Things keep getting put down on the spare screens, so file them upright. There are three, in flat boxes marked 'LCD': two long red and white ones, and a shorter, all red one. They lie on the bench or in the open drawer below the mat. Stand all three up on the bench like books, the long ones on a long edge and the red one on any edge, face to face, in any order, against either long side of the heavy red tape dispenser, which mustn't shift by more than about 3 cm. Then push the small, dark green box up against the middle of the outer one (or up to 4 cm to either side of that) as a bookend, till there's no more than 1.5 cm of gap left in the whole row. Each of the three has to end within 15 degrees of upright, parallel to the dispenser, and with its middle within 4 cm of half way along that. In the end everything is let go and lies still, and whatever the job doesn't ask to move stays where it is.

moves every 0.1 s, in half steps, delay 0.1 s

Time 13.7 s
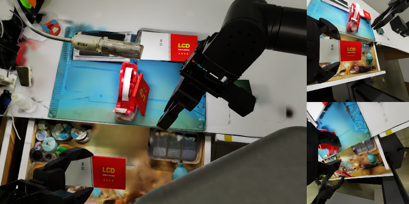C576 R503697285461586467461452421047e594608290 L463711256560576527495537407085e414626163

R515474416459514475492 L643484508545544476490
R519478416459514475500 L642484510545544476490
R515494425468510480500 L615486510537534480490
R510508434475506483500 L587490509528526485490
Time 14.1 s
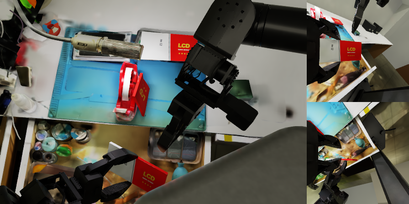C576 R505691267470578445445439442037e589608292 L490708258579555527477567429085e416634171

R501524447487504491500 L546494507515514492490
R495536460496502496500 L520496505506504496490
R494530471 L505498503
R495522482 L504498500
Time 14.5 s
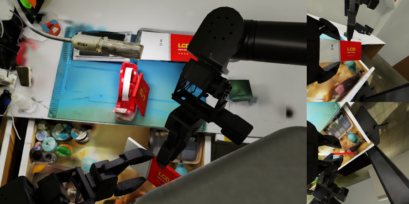C576 R505695257473575440441438449037e587611291 L498707259583549525475574438085e418639176

R497512492500500500464 L504498500
R499504497500500500464 L504498500
R500502500500500500473
R499502502500500500493
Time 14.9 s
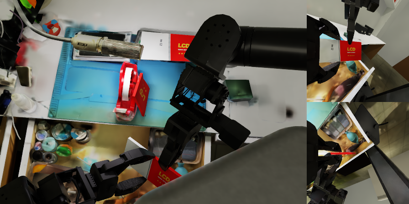C576 R505697256474575439441438449007e586613290 L499707259583549525475574438085e419639176

L502498501500500500514
L502498501500500500508
L496492496500502500507
L487490491
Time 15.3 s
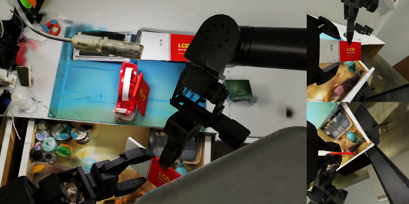C576 R505697256474575439441438449005e586613290 L499706259584548525475575438091e418638175

R501498503502504496496 L472482484
R504494506505508494496 L463476480
R510486516513520482496 L469480482
R513478524520530474496 L475486488
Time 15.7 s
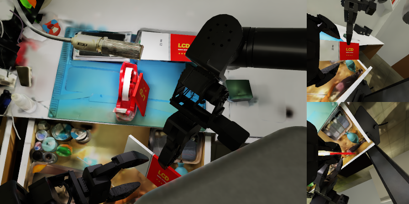C576 R504696258474580445432444452005e590610291 L494702255584549525475575438092e415634173

R518468527523536467496 L486494493
R520464528527540464496 L492500498
R511468537528540462496
R502476546528542462496
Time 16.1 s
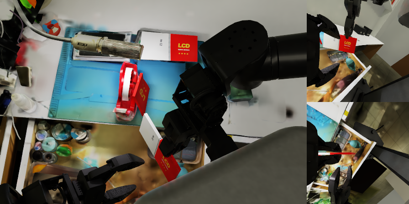C576 R507692265482592466411470466005e595604291 L493700254584548525475575438092e414633172

R482492569529542463496e448504515 L496502500
R466502583529540463496e416512517 L496502500
R453514595528542462496
R453520600527542464496
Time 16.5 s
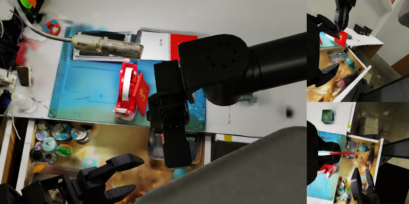C576 R504691281503599489400502493005e585604293 L493701255584549525475575438092e414633172

R457526583523534471496
R462532564518524478496
R472538535509512487496
R479542516503506495496
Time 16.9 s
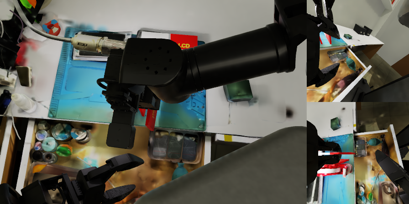C576 R494697296521598501404520517005e563606293 L492701255584549525475575438092e414632172

R491536505
R496528500
R498518499
R500512500
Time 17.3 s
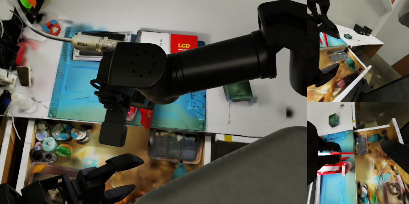C576 R493703297521598501404521519005e559608292 L492701255584549525475575438092e414632172

R500506500500498500515
R500504500500498500515
R503504499500500500512
R502502501500500500505
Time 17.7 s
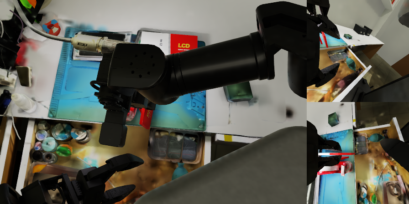C576 R492704297521598501404521518015e558609292 L492701255584549525475575438092e414632172

hold
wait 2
R500488500
R497474501
R501446503501506503509
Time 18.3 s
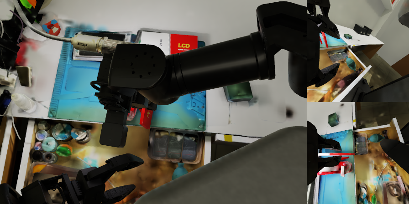C576 R493703297522598501404521518018e560608292 L492701255584549525475575438092e414632172

R506426505499512506509
R542422505496530513536
R573426505495544520532
R591446514491556522540
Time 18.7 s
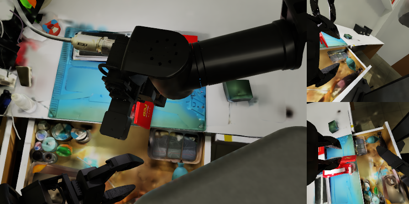C576 R499690298515599496407516533040e570605294 L492701255584549525475575438092e414632172

R584460519491560527538
R558496551492566525535
R528520574493566523522
R507542595494568522511
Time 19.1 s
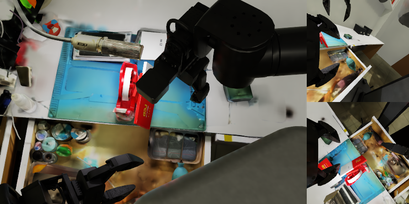C576 R512685306494599489428504569086e594607291 L492701255584549525475575438092e414632172

R499552606495568520500
R493558608493568519500
R490556606492568521500
R493552601495564520500
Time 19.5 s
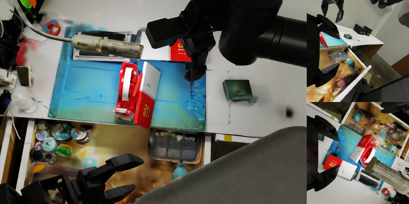C576 R512696328476597493468499595093e595616286 L492701255584549525475575438092e414632172

R493550595496560518500
R493536564496542513500
R497522538496528509500
R496508518497514505500
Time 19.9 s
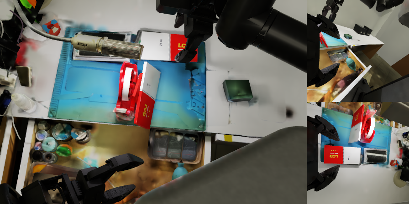C576 R511704344465593502503499600093e588623284 L492701255584549525475575438092e414632172

R497500505
hold
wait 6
R496516500
R494530499
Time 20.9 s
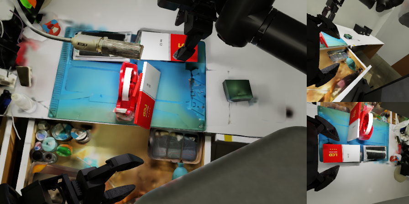C576 R510705346463593503508500600093e587624284 L492701255584549525475575438092e414632172

R492548498
R494556499
R495550497
R499538497
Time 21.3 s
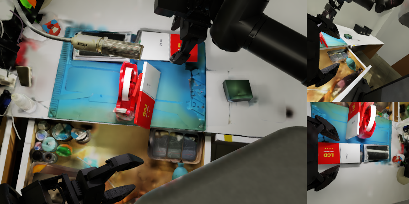C576 R508713346462593503508500600093e583626283 L492701255584549525475575438092e414632172

R500520500
R502510501
R502504501501498498482
R502502501501498498482
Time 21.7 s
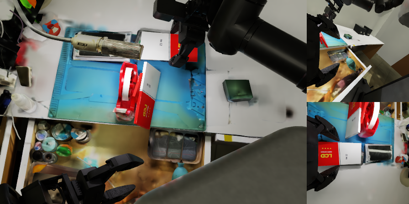C576 R508717345463593502508501600091e581628282 L492701255584549525475575438092e414632172

R500500500500500500485
R500502500500500500489
R500502500500500500489
R500500500500500500489
R500484500
R500468500
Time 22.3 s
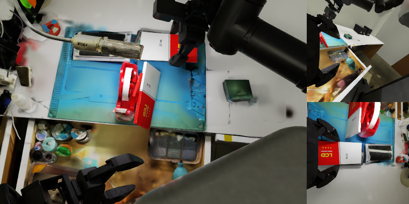C576 R508717345463593502508501600087e581627282 L492701255584549525475575438092e414632172

R500460504
R499458506
R500474504
R500488504
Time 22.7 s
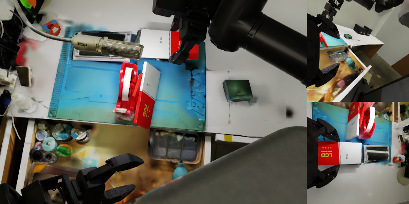C576 R508711345463593502507501600087e583626283 L492701255584549525475575438092e414632172

hold
hold
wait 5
R501498498496506504490 L503496508503500504495
R502496496493510510490 L505492516505502507495
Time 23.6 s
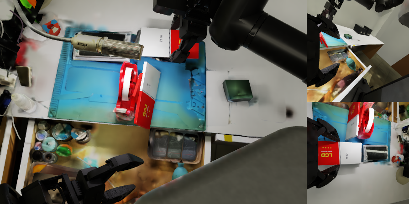C576 R508709345462592502509502600087e584626283 L492701255583550525474574439092e414633173

R505494494487522518490 L512482535513506515481
R507492490479532525490 L515478550520508523483
R508488488472540533490 L520466563524510528470
R510488489471546537490 L524464565526512528478
